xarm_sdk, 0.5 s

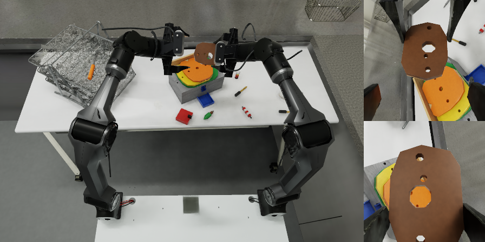R 455 -98 310, 57 54 -62, 77 -10 63, 76. L 430 16 347, 41 -74 -53, -75 5 -66, 97. Camera -141 47 895, 49 -2 -87, -3 -100 1
right.set_servo_cartesian([454.9, -98.4, 309.6, 134.5, -28.0, 108.3])
right.set_gripper_position(643)
left.set_servo_cartesian([429.7, 16.4, 347.0, -128.9, -32.4, -127.6])
left.set_gripper_position(827)

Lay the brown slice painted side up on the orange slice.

right.set_servo_cartesian([449.0, -75.2, 311.0, 132.8, -27.4, 113.9])
right.set_gripper_position(555)
left.set_servo_cartesian([427.3, 15.4, 348.0, -129.1, -33.1, -127.5])
left.set_gripper_position(840)
